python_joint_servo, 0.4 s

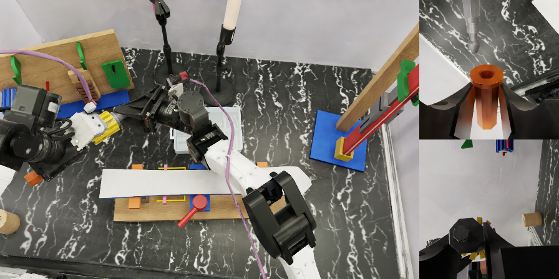R joints 39 135 100 33 -34 95, 417 194 218, 29 96 -3, -11 1 -99, 22. L joints -7 82 87 -79 -5 38, 266 308 231, 30 5 -95, -66 -71 -24, 26. Camera 57 -41 893, 41 3 -91, 10 -100 1
right.servo_j([0.674, 2.351, 1.740, 0.581, -0.588, 1.661])
right.gripper.move(0.022)
left.servo_j([-0.119, 1.430, 1.523, -1.376, -0.093, 0.665])
left.gripper.move(0.026)

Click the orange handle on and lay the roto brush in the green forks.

right.gripper.move(0.000)
left.servo_j([-0.124, 1.444, 1.565, -1.399, -0.120, 0.650])
left.gripper.move(0.000)
